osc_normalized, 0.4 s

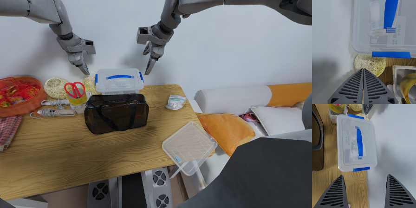R 507 -122 264, 40 19 -90, 91 -4 40, 119. L 584 209 151, 25 -7 -97, -97 -8 -24, 0. Base. Head -15 49. Camera -115 9 633, 64 -24 -73, -21 -97 14

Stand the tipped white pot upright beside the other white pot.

[0.000, 0.000, 0.000, 0.000, 0.000, 0.000, -1.00, 0.002, -0.057, -0.018, -0.013, 0.000, 0.004, 1.00, 0.000, 0.000, 0.000, 0.000, 0.000]
